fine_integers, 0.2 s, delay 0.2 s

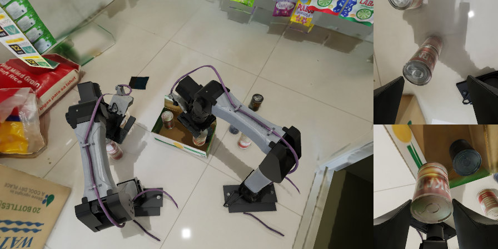R 206 -32 182, 16 17 -97, 70 -72 -1, 53. L 197 286 213, 39 -3 -92, -46 -87 -16, 83. Camera -158 19 900, 48 0 -88, -3 -100 -2
20594,-3163,18168,-28041,-11332,-3232,5277,19661,28571,21325,-29115,7702,-6107,8305

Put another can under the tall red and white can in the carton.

20542,-2987,18440,-28115,-11283,-3591,3895,18641,31391,21134,-28996,7248,-5409,8234
